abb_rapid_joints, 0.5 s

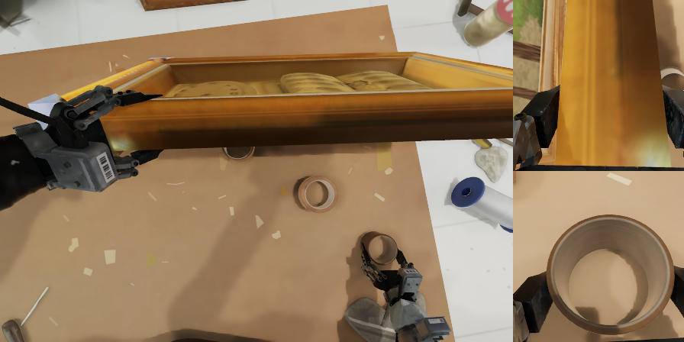R joints -84 49 0 82 39 4 11, 333 -307 19, 71 10 -69, 14 -99 0, 81. L joints 56 -34 -15 -107 3 8 47, 515 194 367, 54 -56 -63, -81 -14 -57, 66. Camera 436 52 701, 8 0 -100, 13 -99 1
T_ROB_R: MoveAbsJ [-84.0,49.2,0.1,81.8,39.4,4.1,10.5], vmax, fine, tool0;
T_ROB_R: g_MoveTo 81.1;
T_ROB_L: MoveAbsJ [55.6,-34.0,-15.2,-106.6,3.4,7.8,47.3], vmax, fine, tool0;
T_ROB_L: g_MoveTo 66.4;

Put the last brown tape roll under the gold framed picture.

T_ROB_R: MoveAbsJ [-84.7,47.7,0.9,85.6,40.4,1.5,11.8], vmax, fine, tool0;
T_ROB_R: g_MoveTo 40.0;
T_ROB_L: g_MoveTo 28.0;
